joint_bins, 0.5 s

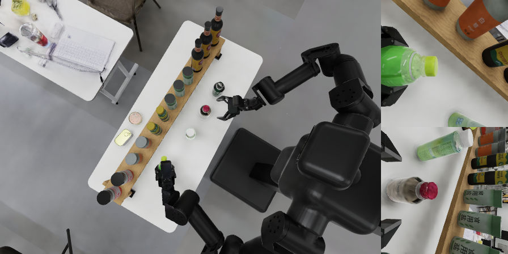R joints -22 -60 71 -119 -54 6 -29, 395 -111 107, 74 45 -50, 52 -85 1, 91. L joints -5 43 -13 -107 -6 47 -52, 479 301 106, 45 -35 -83, -79 -59 -18, 56. Camera 397 176 1124, 7 -12 -99, -86 -51 0

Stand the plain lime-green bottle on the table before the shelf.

128 128 128 128 128 128 128 218 167 99 170 138 161 55 140 95
